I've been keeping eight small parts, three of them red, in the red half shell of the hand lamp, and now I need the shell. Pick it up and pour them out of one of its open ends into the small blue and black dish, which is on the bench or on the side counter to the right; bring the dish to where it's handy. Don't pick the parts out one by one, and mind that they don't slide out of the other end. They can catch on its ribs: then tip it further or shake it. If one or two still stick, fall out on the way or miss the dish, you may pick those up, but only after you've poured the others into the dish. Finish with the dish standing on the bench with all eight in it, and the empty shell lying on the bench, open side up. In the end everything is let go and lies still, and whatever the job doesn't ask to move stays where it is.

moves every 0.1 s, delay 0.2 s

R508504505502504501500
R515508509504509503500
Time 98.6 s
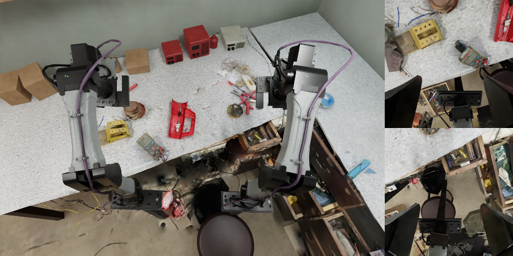C563 R566654350502589546600499497087 L429653353501588548600500497087

R526515514505514504494
R531517518507517505494
R525512518507515505500
R525513521508515506500
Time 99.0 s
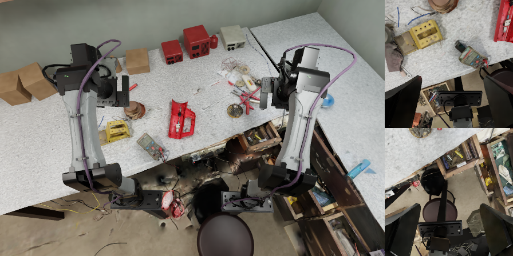C563 R572659352506589546599500488084 L429653353501588548600500497087

R526516523507516506500
R526520522505516507500
R530521522506519507493
R532519522508521506493
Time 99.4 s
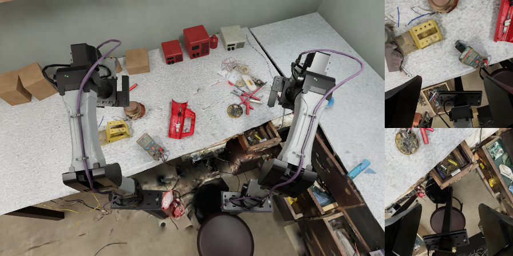C563 R581664356510587548596504472082 L429653353501588548600500497087

R526513518508518504495
R529512519508519504500
R533514520508521504500
R529512515506518503500
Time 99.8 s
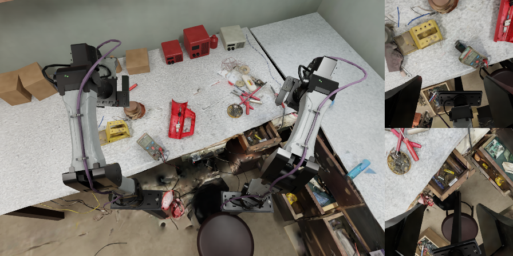C563 R589670360515586549590509457076 L429653353501588548600500497087

R530516516507520504493
R533516517508522504493
R540519519508527504492
R544521520508529505500
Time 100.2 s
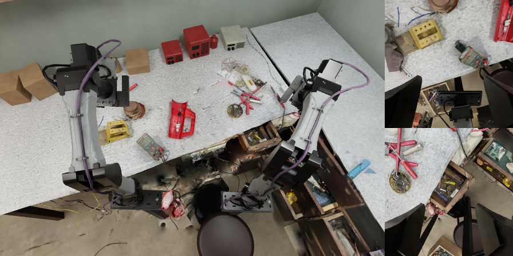C563 R597675365520584551580516442071 L429653353501588548600500497087

R544520521509529504494
R545517520510529504500
R546510522512529503494
R548503524513529502500
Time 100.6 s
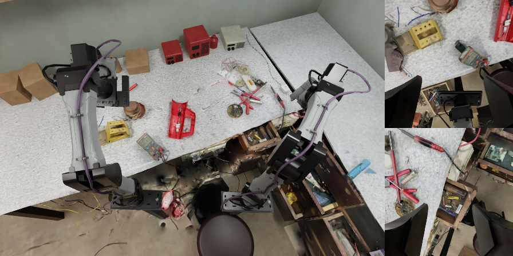C563 R609682371528582550562524425063 L429653353501588548600500497087

R538497520511522500500
R539496521511523499500
R542499521512525500500
R535499516510520500500
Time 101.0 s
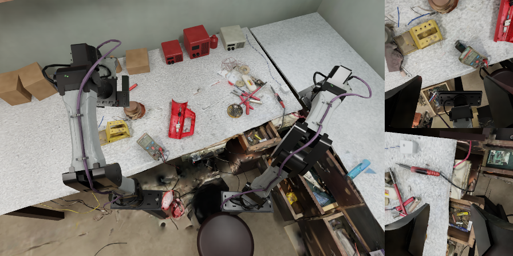C563 R619687376535581547543531415059 L429653353501588548600500497087

R538505515509522501493
R541505516509524501493
R535501516508520500495
R538504515508521501500
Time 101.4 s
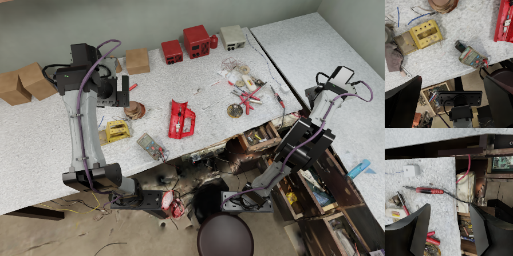C563 R628690380542579545524538411054 L429653353501588548600500497087

R540506514509523501500
R537503513508520500500
R537511510507522502492
R538515510506524504492
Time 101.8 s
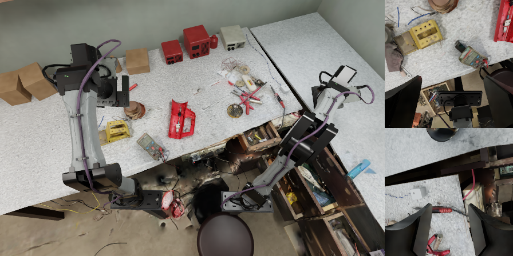C563 R637694385547578541507543410052 L429653353501588548600500497087

R532510508505520503495
R533515506504521504500
R533520504503522505500
R531518504502520505500
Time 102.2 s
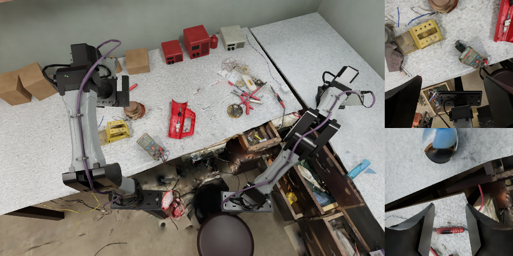C563 R646700389551578536489547412044 L429653353501588548600500497087

R530525504502517503494
R527525504502514501494
R527523506503512499500
R528518508505510498500
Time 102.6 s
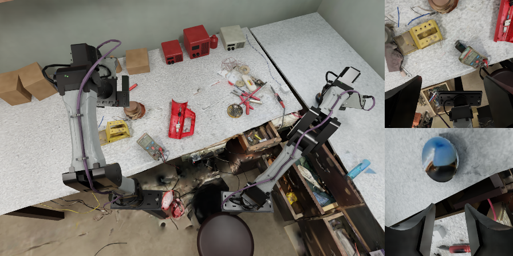C563 R654706393553579531475549417041 L429653353501588548600500497087

R524508506505508497500
R521505505504506496500
R517505504503505496500
R516507505503504497500
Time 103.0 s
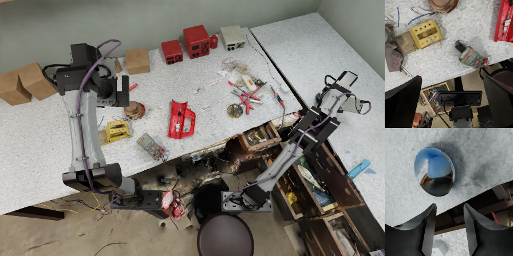C563 R658713395553580528469549419039 L429653353501588548600500497087

R515509504502504498500
R513507502502504498500
R509502501501503498500
R505497500501503498500
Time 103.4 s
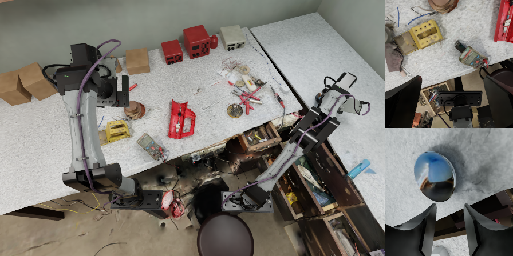C563 R660716396554579529469551420039 L429653353501588548600500497087

R502497499500502499500
R499497499499501500500
R500497499
R500497498
R501497497
R501497498
R501497498
R501497498
R501497498
R501497498
R501497498
R501496498
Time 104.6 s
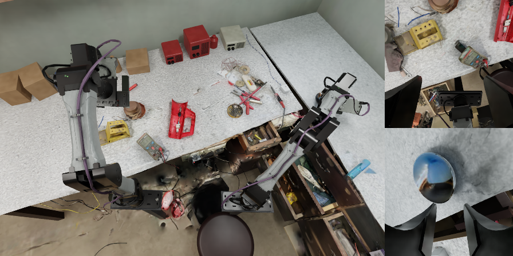C563 R660716396554579529469551420039 L429653353501588548600500497087

R501496499
R501497499
R501496499
R510504498500504499500
R518512498500506499500
R522518502501505498500
R523525504501503498500
R520527503500502498495
R518522505501501497495
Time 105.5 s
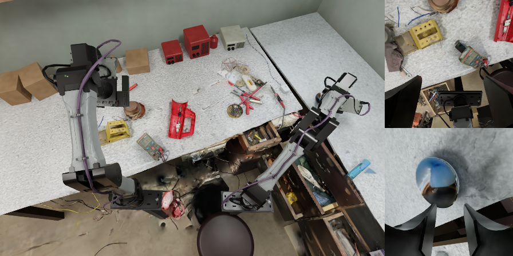C563 R663719397555579529468551420039 L429653353501588548600500497087

R515515506502500497494
R514511506502500497500
R512508505502500497493
R510507502501500497494
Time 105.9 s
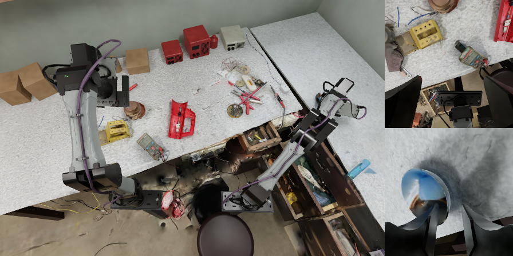C563 R665727398554579527467550420033 L429653353501588548600500497087

R507508501500500498470
R506510499500500499473
R505511498499500499488
R504512498499500500495
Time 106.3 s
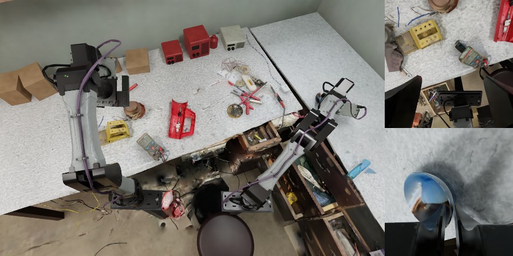C563 R667727399556578528467552421012 L429653353501588548600500497087

R504513498499500500495
R504514497499500500495
R502498496
R501483494498500501495
R496462497499500500495
R493442501500500498495
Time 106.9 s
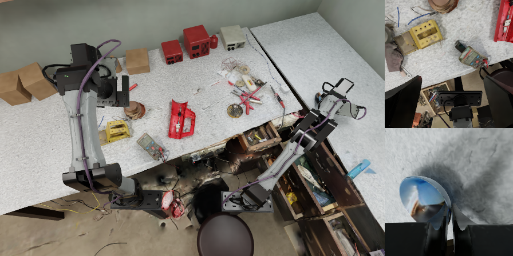C563 R667727399555578528467552421006 L429653353501588548600500497087

R486442500500500499495
R481443497
R481450498
R484458501
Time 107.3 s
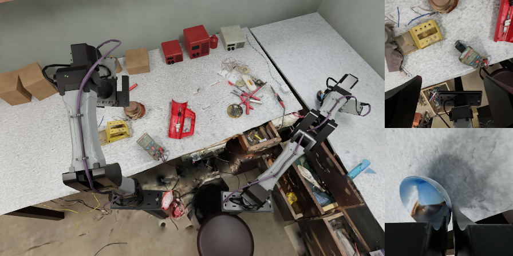C563 R665720397554580527466549420006 L429653353501588548600500497087

R489472500
R493484497
R496488495
R497486496
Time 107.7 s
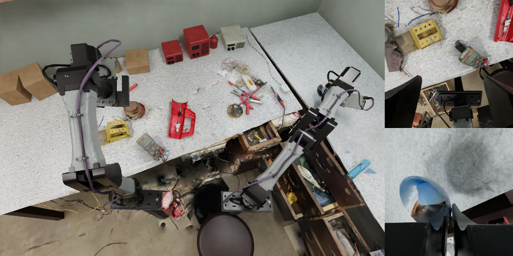C563 R662711399554579529469551420006 L429653353501588548600500497087

R498485497
R498484497
R498484498
R498484498
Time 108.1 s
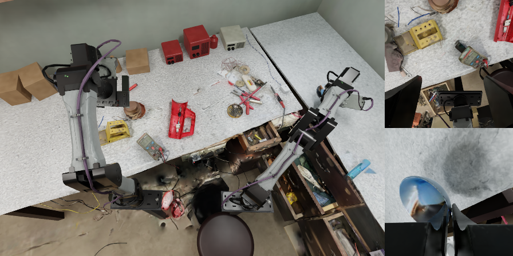C563 R661712398554580528468550419006 L429653353501588548600500497087

R498484498
R498484498
R498484498
R498484498
R498484498
R491470501503498496495
R483456505506494493495
R471454508506490493495
R465459512507486493495
R461470514506484495495
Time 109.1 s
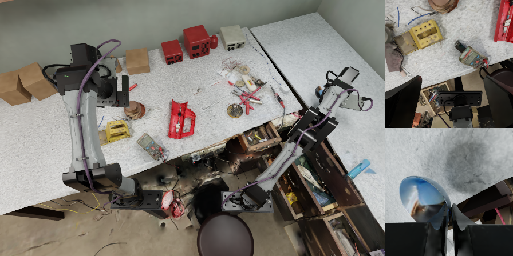C563 R658710396553581526467548419006 L429653353501588548600500497087

R458483512504483497495
R457489512504482498495
R456489511504482498495
R466487512505484497495
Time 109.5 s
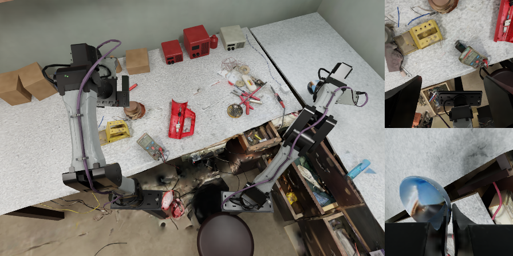C563 R643702396551579534479550416006 L429653353501588548600500497087

R467485513506484497495
R464486512506484497495
R458489510505483498495
R465489511505485498495
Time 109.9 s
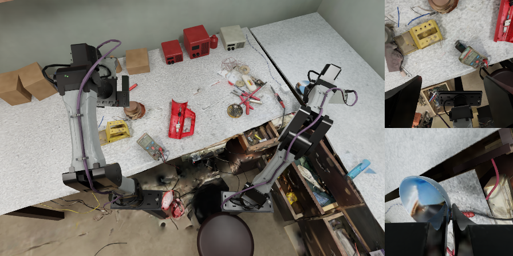C563 R632701395546579540488550414006 L429653353501588548600500497087

R464488512505484497495
R463490511505483498495
R456492509504482498495
R463490510504484498495
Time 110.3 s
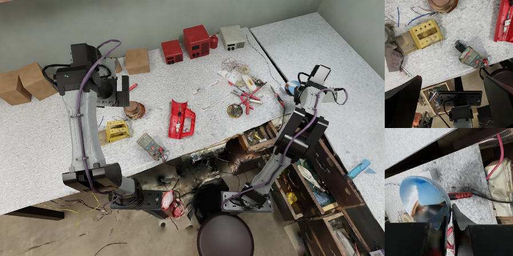C563 R619701395541579545499550413006 L429653353501588548600500497087

R463490510505484498495
R461490509505484499495
R455493508504483499495
R462492509504484499495
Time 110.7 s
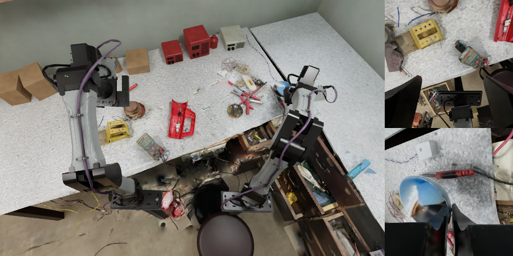C563 R606701395535580549510549414006 L429653353501588548600500497087

R462492509505484500495
R461492508505484500495
R455493506504483500495
R460492508504484500495
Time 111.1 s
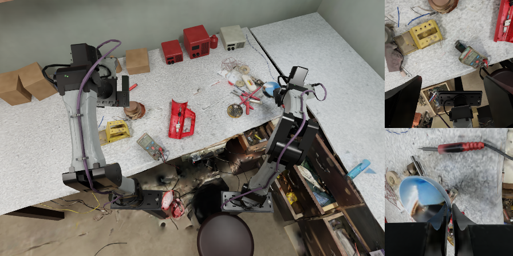C563 R594701394528580553520549415006 L429653353501588548600500497087

R460492508505484500495
R460494507504484500495
R454495505504483501495
R460494506504484501495
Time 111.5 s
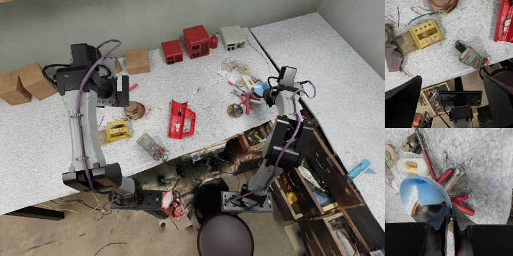C563 R582701394520580556530549418006 L429653353501588548600500497087

R460494505504484501495
R459494504503484501495
R452495503503483501495
R459495503503485501495
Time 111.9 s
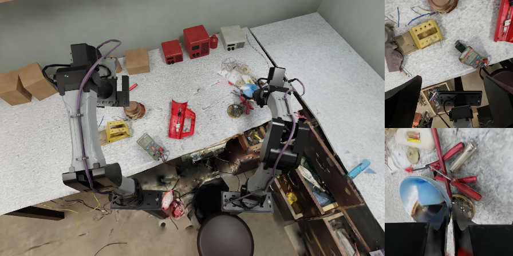C563 R571701394513581557539549422006 L429653353501588548600500497087

R459497502502485502495
R459498502501485502495
R452499501501483502495
R458499501500485502495
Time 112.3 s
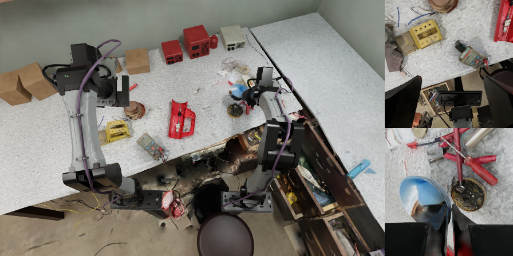C563 R557701393505581559549549428006 L429653353501588548600500497087

R459501502500485502495
R459503504500485502495
R453505506500484502495
R459506507500485502495
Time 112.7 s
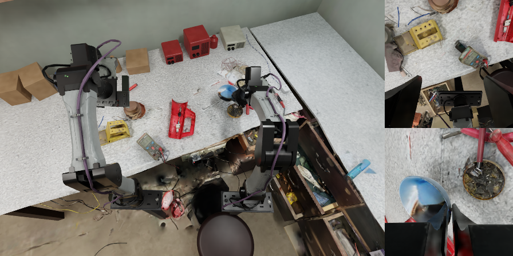C563 R544701393498581559557549434006 L429653353501588548600500497087

R465518506499487502495
R472529504498489502495
R472536503498489502495
R475536501498490502495
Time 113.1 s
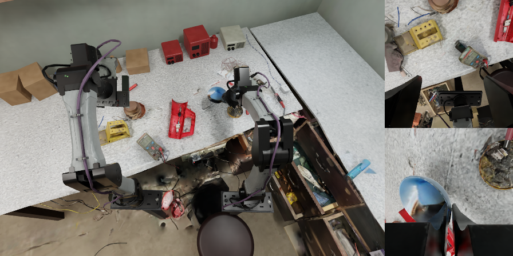C563 R533703392491582557564549440006 L429653353501588548600500497087

R482536501499492502495
R489532504500494502495
R492529505501495502495
R493526505501495502495
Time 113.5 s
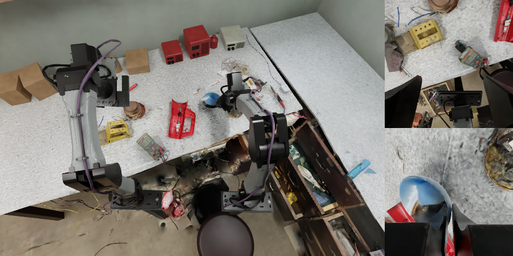C563 R528711391488583554567547442006 L429653353501588548600500497087

R493523504501496502495
R493521504501496502495
R494520503500496502495
R494519503500496502495
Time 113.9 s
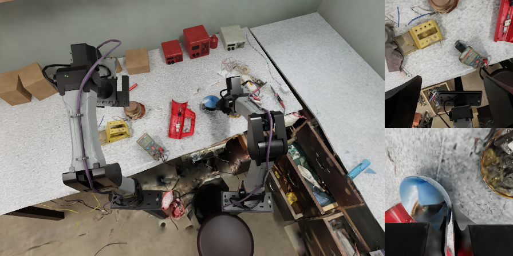C563 R528717390488583554567547442006 L429653353501588548600500497087

R494519501499496502495
R495519500499497502495
R495520499498497502495
R495518500499497502495
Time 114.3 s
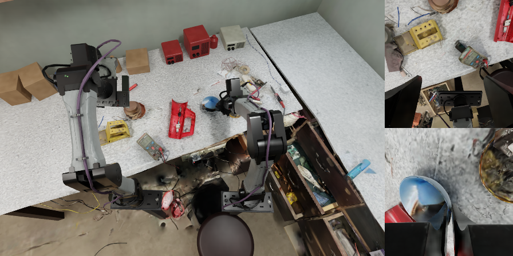C563 R528719391488583554566547442006 L429653353501588548600500497087

R495516501499497502495
R495513501499497502495
R495512502499497502495
R495512502499497502495
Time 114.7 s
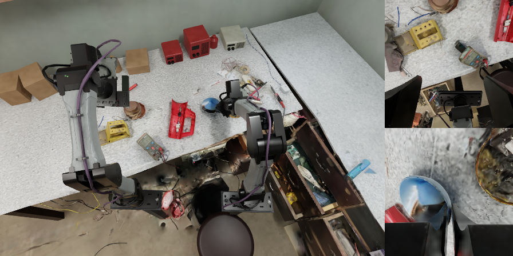C563 R528721390488583554567547442006 L429653353501588548600500497087

R495512502499497502495
R495513501499497502495
R495513501499497502495
R496510501499497502495
R496507501500497502495
R496507501500497502495
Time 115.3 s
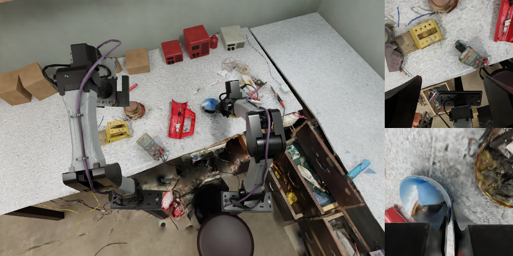C563 R528723390488584553567547442006 L429653353501588548600500497087

R496507501500497501495
R496507500
R497508500499497501495
R497507500499497501495
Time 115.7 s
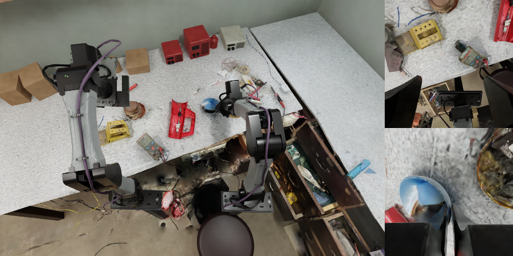C563 R528723390487583554566548442006 L429653353501588548600500497087

R497507500
R497508500
R497508500
R497507500
R497508499499497501519
R497509499499497501519
R497505499499497501515
R497502499499497501500
R500487490499497501500
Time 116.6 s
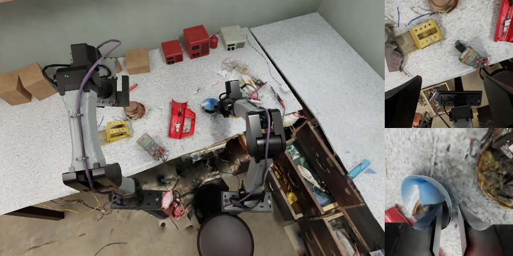C563 R528722391487583554566548442023 L429653353501588548600500497087

R504473481498498501500
R502460472499497498509
R498452467501495495509
R487463472506492491509
R477479476510489487500
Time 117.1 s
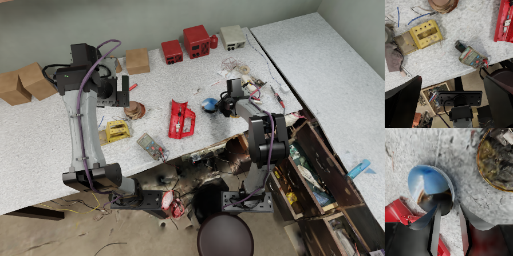C563 R528714387487582555567549443029 L429653353501588548600500497087

R470494476511487482506
R471496479514487480500
R473490485518488479506
R475485489520489480500
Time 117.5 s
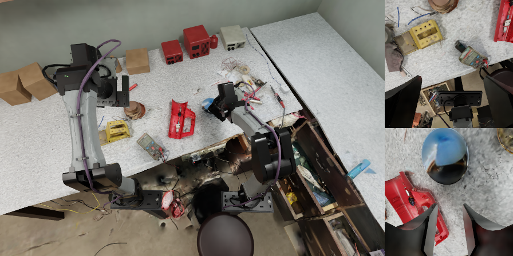C563 R519708377488579560578545456037 L429653353501588548600500497087

R476485491520490480506
R478487492518491480500
R488489497514494485500
R492490499513496487500
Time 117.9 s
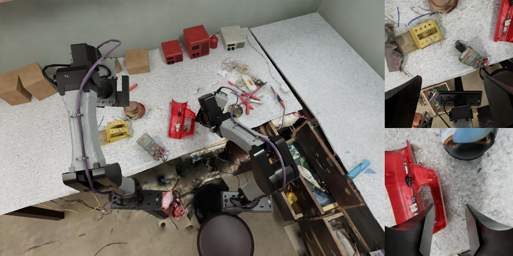C563 R509708370491573568589536473043 L429653353501588548600500497087

R493492499512497488500
R492493497511496488500
R489492497510496490500
R495496502508498493500
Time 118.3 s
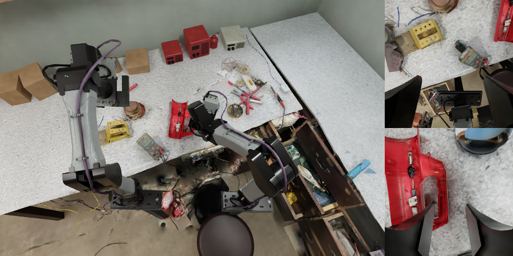C563 R502708365494567574596524485045 L429653353501588548600500497087

R498500505506500495500
R499503505504501495500
R497506504503501496500
R496509504502500495500
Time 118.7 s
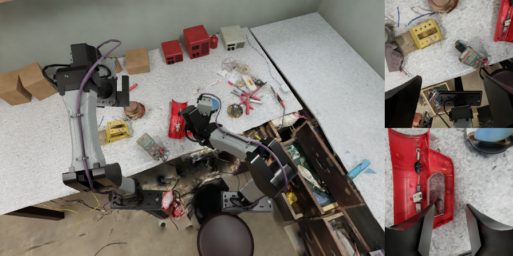C563 R499707364494563578597521490045 L429653353501588548600500497087

R495509504502500496500
R496507505502501497500
R497504505503501497500
R499501505503501498500
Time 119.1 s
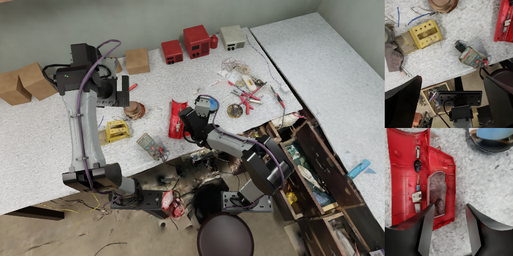C563 R498709364496563578598518491045 L429653353501588548600500497087

R500500505503501498500
R500500505
R501501504
R500501504
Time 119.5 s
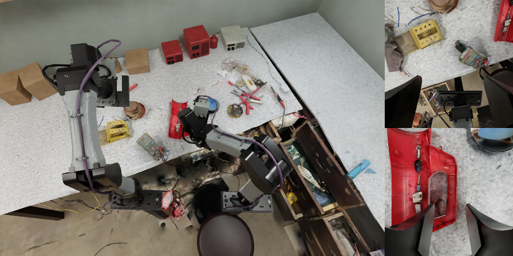C563 R497710364496562578598518491045 L429653353501588548600500497087

R500501504
R500501504
R500501504
R500501504
R500501503
R500500502
R500499502
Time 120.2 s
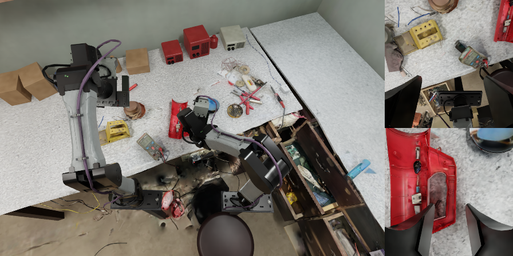C563 R497710365497562579598517490045 L429653353501588548600500497087

hold
hold
hold
R501508505499499500500
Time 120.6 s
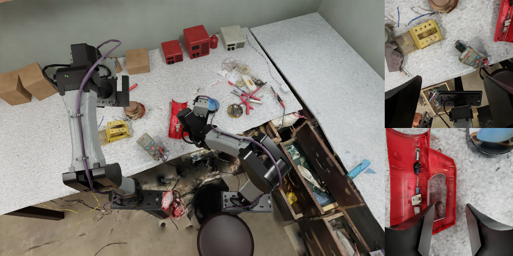C563 R497710365498561579598517490045 L429653353501588548600500497087

R502517509
R501526513
R500532515499498502500
R499530514499498503500
R497525512499497504500
